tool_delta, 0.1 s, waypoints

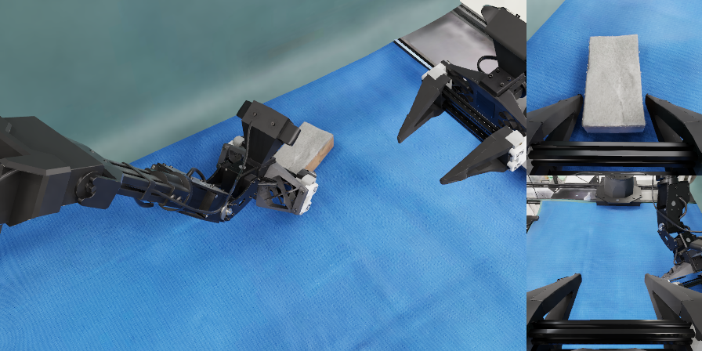R 193 537 462, -79 32 -52, -56 -2 83, 69. L 44 724 599, 52 50 69, 80 0 -60, 67. Camera 741, 0 78 62, 100 0 0

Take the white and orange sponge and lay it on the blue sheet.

R500500500500500500500 L502501500500501499501
